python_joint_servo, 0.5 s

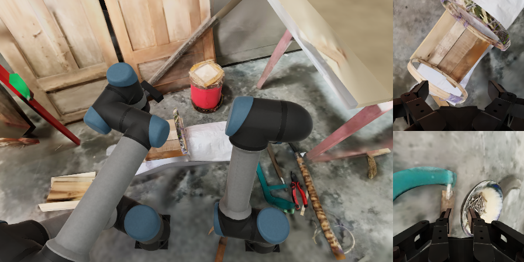R joints -188 -61 124 -172 -122 -33, 541 -304 33, 20 -56 -80, 28 -75 60, 26. L joints -204 -120 114 -90 -90 18, 330 229 350, 9 -4 -100, -67 -74 -3, 85. Camera -156 16 1087, 53 3 -85, 2 -100 -2
right.servo_j([-3.281, -1.063, 2.164, -3.002, -2.128, -0.584])
right.gripper.move(0.026)
left.servo_j([-3.559, -2.090, 1.989, -1.565, -1.574, 0.316])
left.gripper.move(0.085)

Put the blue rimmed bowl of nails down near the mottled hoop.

right.servo_j([-3.285, -1.064, 2.165, -3.013, -2.124, -0.595])
right.gripper.move(0.000)
